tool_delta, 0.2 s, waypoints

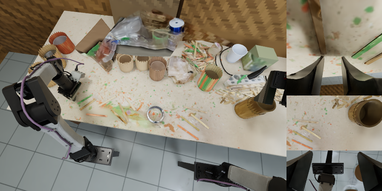R 443 437 172, 9 87 49, 98 -1 -18, 87. L -413 727 298, 1 100 -1, 92 -1 -40, 32. Camera 747, 0 92 39, 100 0 0

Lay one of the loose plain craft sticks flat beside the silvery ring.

L523493488500500500499
